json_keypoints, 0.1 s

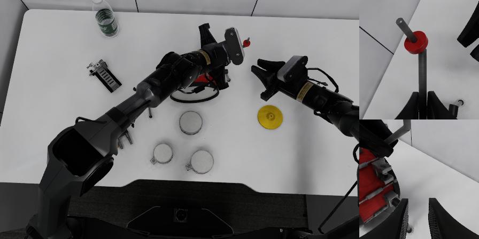R 458 -179 155, 60 73 -33, 77 -64 0, 18. L 480 -86 185, 56 -55 -62, -83 -39 -40, 7. Camera 100 16 864, 27 2 -96, 6 -100 0
{"right": {"points": [385.9, -266.1, 194.8, 443.4, -166.6, 155.2, 472.9, -191.0, 155.1]}, "left": {"points": [412.7, -20.7, 260.1, 468.5, -91.6, 179.9, 490.6, -81.2, 190.5]}}

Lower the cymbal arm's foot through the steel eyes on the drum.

{"right": {"points": [385.9, -266.0, 194.9, 443.1, -166.3, 155.2, 473.2, -191.3, 155.2]}, "left": {"points": [413.1, -20.3, 252.4, 471.6, -90.2, 173.7, 488.2, -82.5, 181.7]}}
